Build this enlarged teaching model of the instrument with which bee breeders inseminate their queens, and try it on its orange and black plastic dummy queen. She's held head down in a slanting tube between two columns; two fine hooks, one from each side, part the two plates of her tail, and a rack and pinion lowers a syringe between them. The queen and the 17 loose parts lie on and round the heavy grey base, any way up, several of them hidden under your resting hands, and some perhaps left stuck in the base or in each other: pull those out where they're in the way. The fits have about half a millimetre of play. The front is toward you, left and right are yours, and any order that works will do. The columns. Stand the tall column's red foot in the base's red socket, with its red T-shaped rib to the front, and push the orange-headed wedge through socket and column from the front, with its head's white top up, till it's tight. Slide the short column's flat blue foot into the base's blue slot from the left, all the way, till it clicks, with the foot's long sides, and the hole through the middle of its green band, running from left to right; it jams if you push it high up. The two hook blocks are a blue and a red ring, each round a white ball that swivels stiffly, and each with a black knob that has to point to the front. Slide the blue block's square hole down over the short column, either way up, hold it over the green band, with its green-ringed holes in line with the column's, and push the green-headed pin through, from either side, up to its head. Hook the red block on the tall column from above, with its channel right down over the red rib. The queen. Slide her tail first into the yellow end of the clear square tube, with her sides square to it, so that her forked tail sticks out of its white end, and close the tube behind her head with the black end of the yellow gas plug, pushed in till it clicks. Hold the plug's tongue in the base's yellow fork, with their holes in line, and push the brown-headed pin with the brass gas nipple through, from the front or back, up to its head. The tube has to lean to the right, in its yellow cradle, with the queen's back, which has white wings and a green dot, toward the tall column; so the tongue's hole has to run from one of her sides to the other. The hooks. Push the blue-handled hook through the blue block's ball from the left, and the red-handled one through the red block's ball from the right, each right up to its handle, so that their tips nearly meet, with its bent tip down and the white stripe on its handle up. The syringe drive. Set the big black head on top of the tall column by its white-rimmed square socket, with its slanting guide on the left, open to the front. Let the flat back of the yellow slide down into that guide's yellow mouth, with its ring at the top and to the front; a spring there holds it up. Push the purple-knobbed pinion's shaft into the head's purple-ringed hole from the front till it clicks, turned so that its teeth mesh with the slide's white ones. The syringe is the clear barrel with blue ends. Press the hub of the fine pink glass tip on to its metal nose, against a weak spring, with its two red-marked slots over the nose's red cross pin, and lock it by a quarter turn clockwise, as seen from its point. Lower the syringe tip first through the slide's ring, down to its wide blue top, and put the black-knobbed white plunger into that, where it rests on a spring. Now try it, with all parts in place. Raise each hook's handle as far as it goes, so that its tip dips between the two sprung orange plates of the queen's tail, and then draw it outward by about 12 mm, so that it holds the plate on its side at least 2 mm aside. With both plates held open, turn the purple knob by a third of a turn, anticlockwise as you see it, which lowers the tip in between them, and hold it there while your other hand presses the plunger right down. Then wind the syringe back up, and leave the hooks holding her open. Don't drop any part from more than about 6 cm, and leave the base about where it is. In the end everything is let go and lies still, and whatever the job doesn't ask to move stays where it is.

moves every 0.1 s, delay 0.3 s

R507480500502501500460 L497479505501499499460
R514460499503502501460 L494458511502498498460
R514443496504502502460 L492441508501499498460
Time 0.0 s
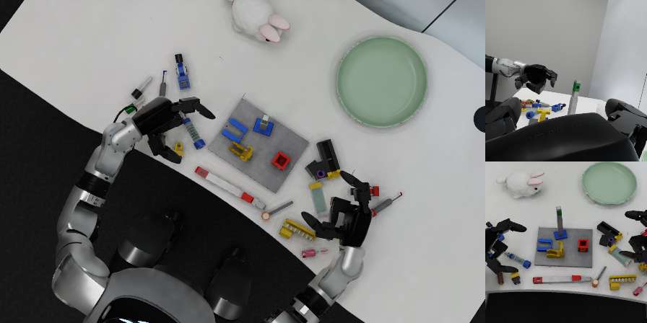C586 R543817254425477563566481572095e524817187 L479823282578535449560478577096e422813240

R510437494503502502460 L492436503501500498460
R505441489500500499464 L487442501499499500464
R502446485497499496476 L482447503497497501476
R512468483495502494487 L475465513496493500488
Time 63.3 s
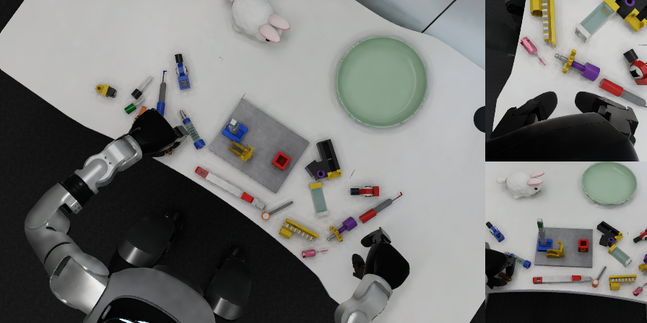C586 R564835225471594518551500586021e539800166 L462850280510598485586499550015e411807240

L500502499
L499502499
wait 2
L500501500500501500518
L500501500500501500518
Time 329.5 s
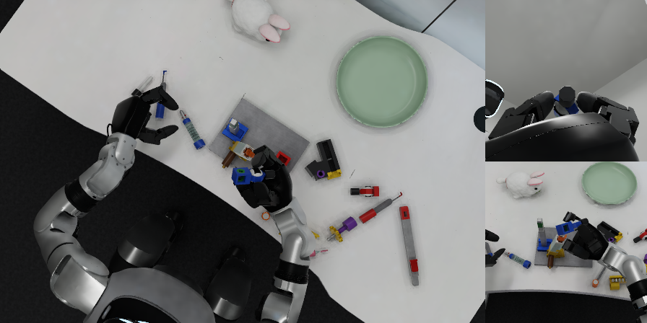C586 R509791262462408509489514598026e522815197 L463829294577564507493498600029e414809240

L447525507495469519500
L465534505496474515500
L480524505499484510500
L485510505500491507500
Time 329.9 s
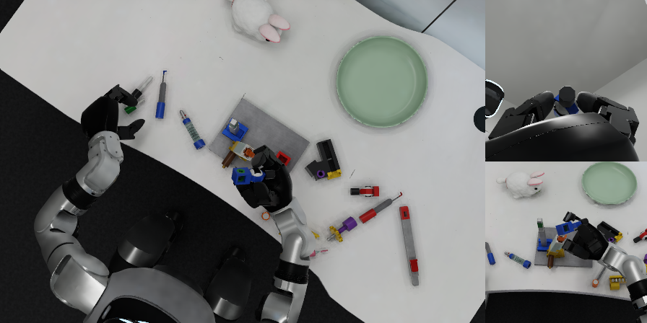C586 R509791262462408509489514598026e522815197 L443838297552583522457503590029e415810239

L490499505502496504500
L494498504501498502500
L493498503
L493498503
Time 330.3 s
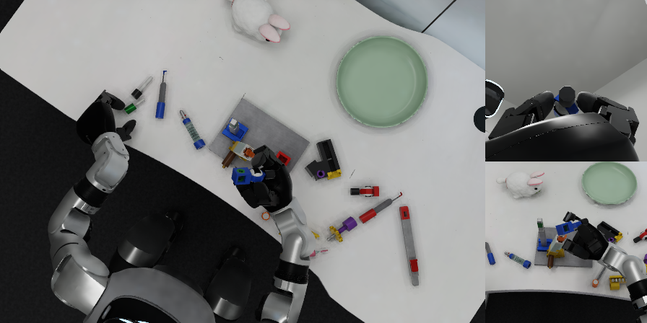C586 R509791262462408509489514598026e522815197 L439845297543586526446501584029e419813239

L495498503
L496498502
L497498501
hold
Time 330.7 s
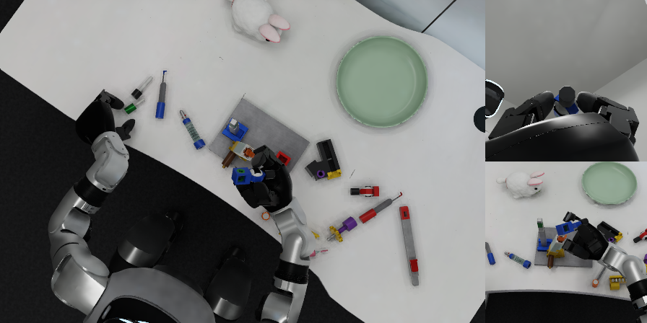C586 R509791262462408509489514598026e522815197 L438845297542587526446501584029e419812239

hold
hold
hold
hold
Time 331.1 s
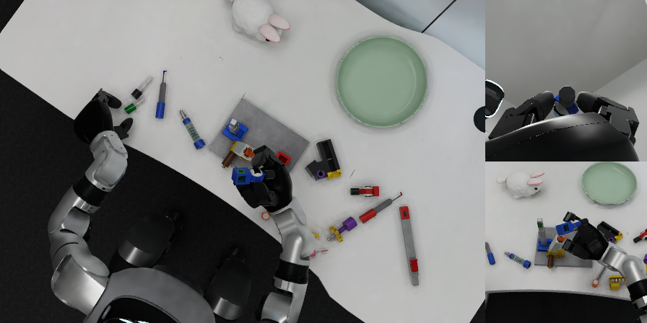C586 R509791262462408509489514598026e522815197 L438844298541587527445500584029e419812239

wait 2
L500501501500500500491
L501502501500501500491
L502506502500501500494
L504509503
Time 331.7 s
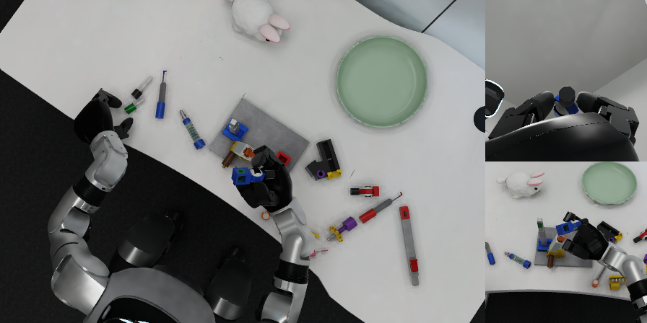C586 R509791262462408509489514598026e522815197 L438844298541587527445500584029e419812239

L504508502
L505507502
L505507502
L506507503
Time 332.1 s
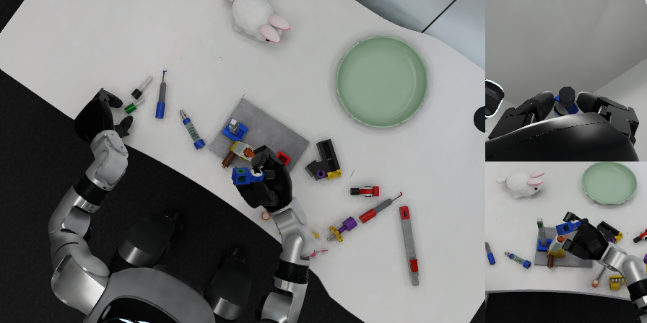C586 R509791262462408509489514598026e522815197 L438846299541587527446500584025e420813239

L506507503
L506507503
L506508502
L506505501
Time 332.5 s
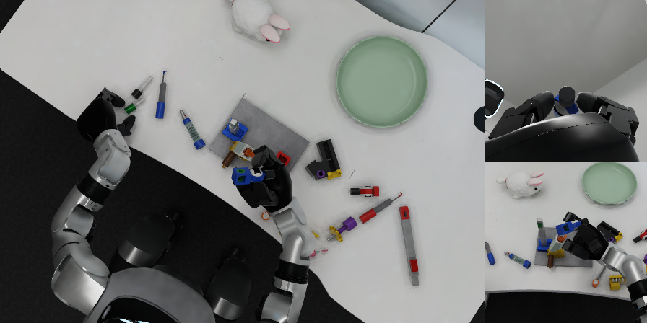C586 R509791262462408509489514598026e522815197 L439848299541587527445500584025e421813239

L505503501
L505502499
L505502499
L505502499
